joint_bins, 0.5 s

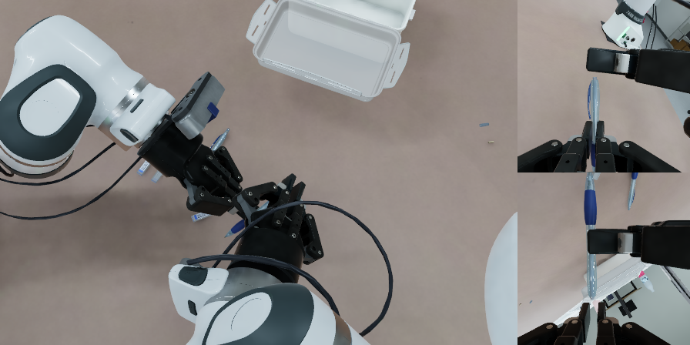R joints 61 23 25 -120 -71 97 -4, 275 -53 176, 87 -26 -42, 46 73 50, 12. L joints 27 67 -71 -134 5 162 55, 263 4 122, -46 -73 -51, -84 19 50, 8. Camera 0 -3 799, 43 -1 -90, 0 -100 1

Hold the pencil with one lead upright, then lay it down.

116 102 129 107 136 143 123 49 128 128 128 128 128 128 128 16
